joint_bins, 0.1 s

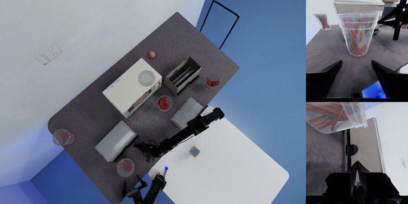R joints 75 138 90 29 39 -65, 265 262 85, 79 55 -27, 36 -5 93, 0. L joints 93 120 38 -61 57 148, 133 433 20, 86 -35 -36, -39 -92 -3, 87. Camera 154 203 1314, 18 -19 -96, -72 -69 0

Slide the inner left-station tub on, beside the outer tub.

128 128 128 128 128 128 0 128 128 128 128 128 128 255
